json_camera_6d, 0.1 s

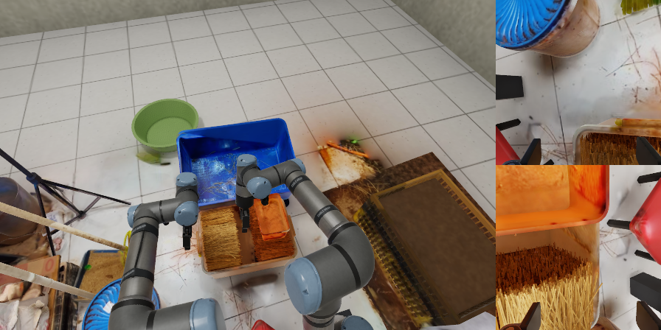R -19 259 1152, -5 89 45, 11 45 -88, 86. L -247 316 1112, -10 85 52, -11 -52 84, 87. Camera 1509, 0 -56 -83
{"right": {"position": [-0.019, 0.259, 1.152], "rotation": [0.992, -0.005, 0.123, 0.112, 0.455, -0.884], "gripper": 0.086}, "left": {"position": [-0.247, 0.316, 1.112], "rotation": [-0.989, -0.024, -0.148, -0.113, -0.525, 0.844], "gripper": 0.087}}

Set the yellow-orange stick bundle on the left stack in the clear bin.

{"right": {"position": [-0.017, 0.252, 1.143], "rotation": [0.993, -0.005, 0.122, 0.111, 0.454, -0.884], "gripper": 0.087}, "left": {"position": [-0.251, 0.309, 1.102], "rotation": [-0.989, -0.024, -0.148, -0.113, -0.526, 0.843], "gripper": 0.088}}
